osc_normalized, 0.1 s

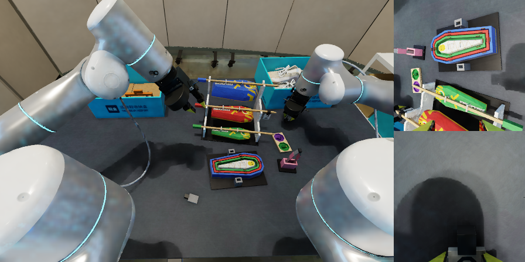R 782 -473 15, 0 0 -100, 70 72 0, 29. L 606 15 277, 0 -58 -82, 0 82 -58, 40. Camera 141 35 736, 61 -2 -79, -3 -100 0

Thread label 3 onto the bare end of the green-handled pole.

[-0.029, -0.003, 0.044, 0.001, 0.001, 0.004, 1.00, 0.000, 0.000, 0.000, 0.000, 0.000, 0.000, 0.06]
